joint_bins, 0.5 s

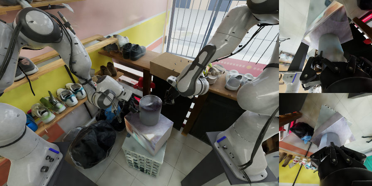R joints -15 33 39 -157 -2 194 -74, 337 -204 -33, 4 39 -92, -100 -4 -6, 0. L joints -14 48 -33 -137 8 203 44, 320 -7 -40, 7 -57 -82, 100 9 2, 88. Camera -235 0 624, 73 -3 -69, -6 -100 -2

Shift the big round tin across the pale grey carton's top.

132 136 125 125 126 145 126 1 139 144 123 142 144 117 135 255
